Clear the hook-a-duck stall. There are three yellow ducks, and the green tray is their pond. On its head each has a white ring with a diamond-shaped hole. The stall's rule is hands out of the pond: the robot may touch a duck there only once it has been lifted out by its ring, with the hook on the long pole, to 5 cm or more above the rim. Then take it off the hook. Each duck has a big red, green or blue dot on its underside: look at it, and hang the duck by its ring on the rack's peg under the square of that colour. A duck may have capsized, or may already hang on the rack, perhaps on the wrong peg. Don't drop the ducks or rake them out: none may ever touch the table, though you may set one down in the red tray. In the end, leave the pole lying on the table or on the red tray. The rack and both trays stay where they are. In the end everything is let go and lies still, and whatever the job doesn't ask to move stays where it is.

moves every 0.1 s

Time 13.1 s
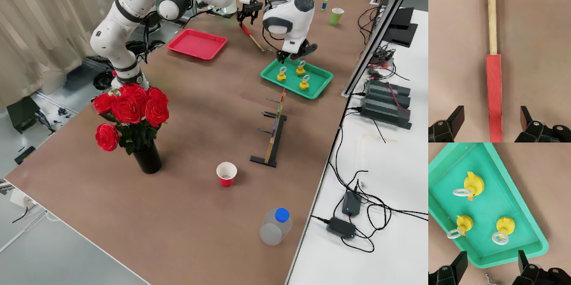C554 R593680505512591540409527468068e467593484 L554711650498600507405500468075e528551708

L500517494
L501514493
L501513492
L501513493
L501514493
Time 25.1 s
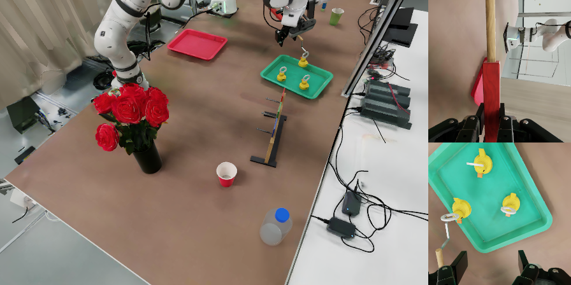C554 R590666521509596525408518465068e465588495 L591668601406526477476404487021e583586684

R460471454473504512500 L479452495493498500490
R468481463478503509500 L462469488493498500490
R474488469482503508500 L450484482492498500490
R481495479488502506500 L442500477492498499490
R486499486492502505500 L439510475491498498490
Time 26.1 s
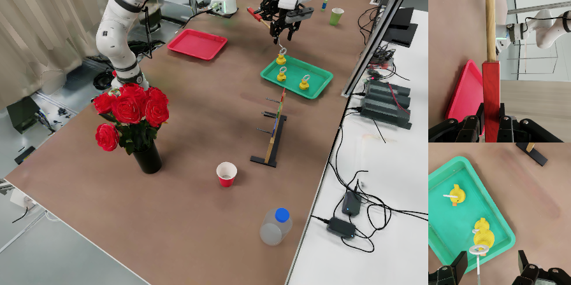C554 R581659509500600501406501465068e461583498 L556664589406525476475403498021e569573684

R496500498 L469504482493497497490
R497499499 L476503484493497498490
R498499501 L480502485494497498490
R499500501 L489500488494497498490
R499500502 L496499490495497498490
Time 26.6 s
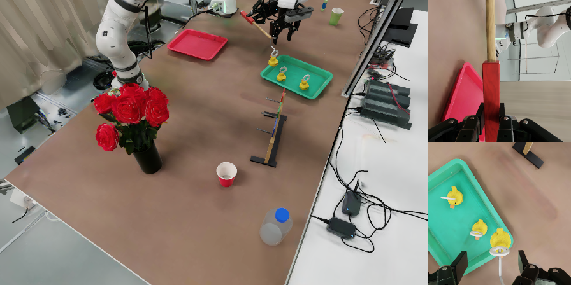C554 R580658508500600500406500466068e461582498 L547666586406525475474404501021e566571683

L500497491495497499490
L502497492496497499490
L502497492496497499490
L502497492496497499490
L502497493496497499490
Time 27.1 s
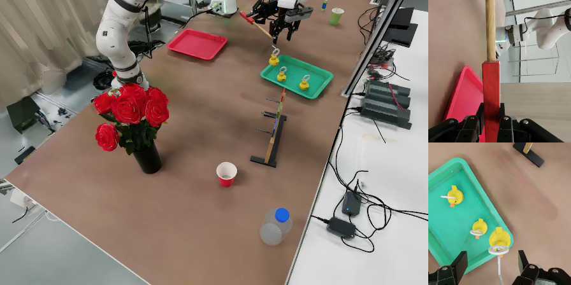C554 R580658509500600500406500465068e461582498 L547666585407525474473404502021e566571683

L501498496498498499490
hold
hold
hold
hold
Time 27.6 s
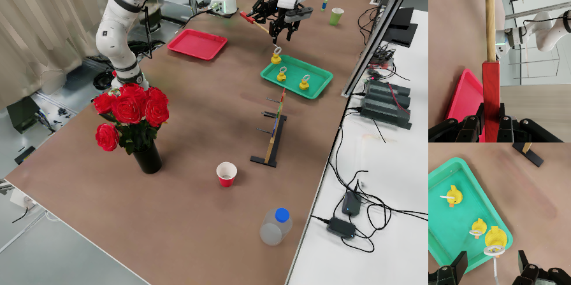C554 R580658508499600500406499466068e461582498 L547665584408526471472404504021e565570684

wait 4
R500511503500499500500
R499521507500498500500
R500520507
R501523506499497499500
R502522505
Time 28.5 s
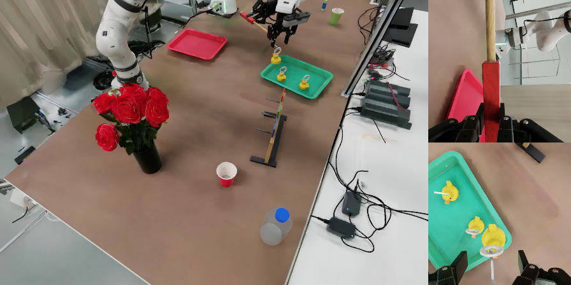C554 R579664510498600500407499464068e461582498 L547666584408526471472404503021e565570684

R503518504
R503517503
R504516502
R505515501
R505513500
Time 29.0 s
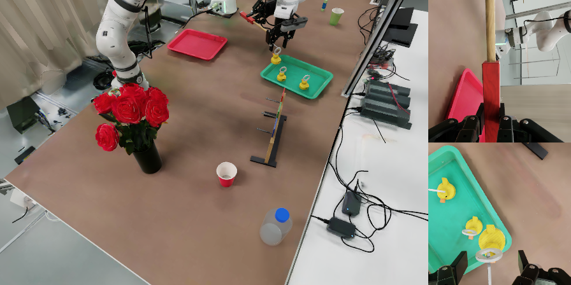C554 R578669511498600500407498464068e460582499 L547666584408526471472404504021e565570684

R506512500
R506512501
R507513501
R507514501
R507512501
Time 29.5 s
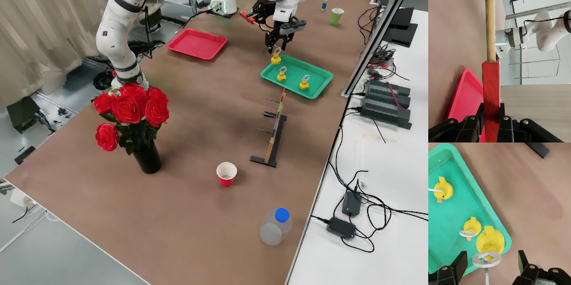C554 R577672511498600500407498464068e461582499 L547666584408526471472404504021e565570684

R508509501
R508507501
R508505501500499498460
R508505501500499498460
R508505501500499499460
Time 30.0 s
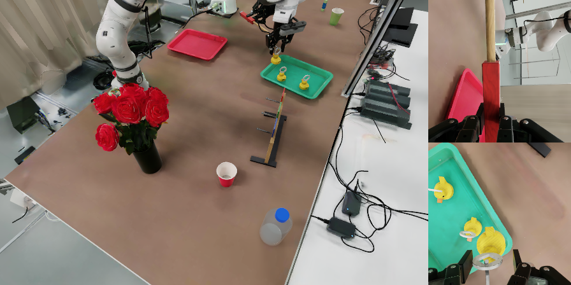C554 R578674511499600500407499464051e461582499 L547666584408526471472404504021e565570684

R506504500500499499460
R505503500500499500460
R505501500500499500462
R504500500500499500462
R504500499500500500462
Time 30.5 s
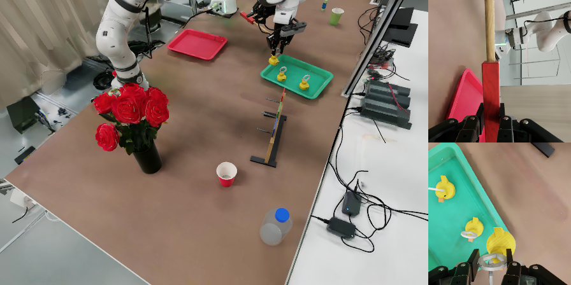C554 R579675511500600500407500463038e461583499 L547666584408526471472404503021e565570684

R502499499
hold
hold
R499499498
R498499498
